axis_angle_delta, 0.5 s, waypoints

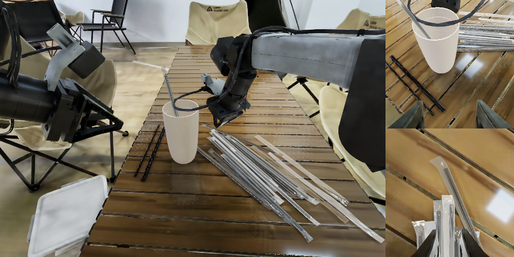R 503 3 50, 30 23 -93, 61 -79 0, 21. L 278 195 204, 56 -58 -59, -72 -70 1, 44. Camera 10 16 387, 80 11 -59, 12 -99 -2

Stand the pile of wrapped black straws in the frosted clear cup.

right position: -0.4 -0.8 -4.8; rotation: -0.74 0.64 -0.18 4.7; gripper: 1.2
left position: 0.0 0.0 0.0; rotation: 0.22 0.81 0.54 0.1; gripper: 4.5
